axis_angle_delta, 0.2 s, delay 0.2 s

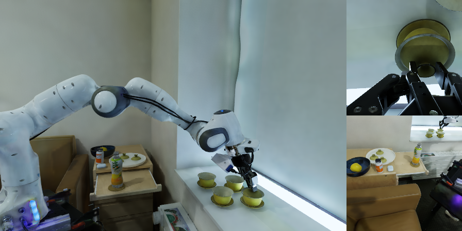R 625 -597 154, 29 -27 -92, 68 73 0, 28. Camera -204 -847 558, 77 62 -13, 62 -78 -1

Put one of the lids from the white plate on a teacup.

position: 0.0 0.0 -0.1; rotation: 0.29 -0.84 -0.46 0.1; gripper: 6.8
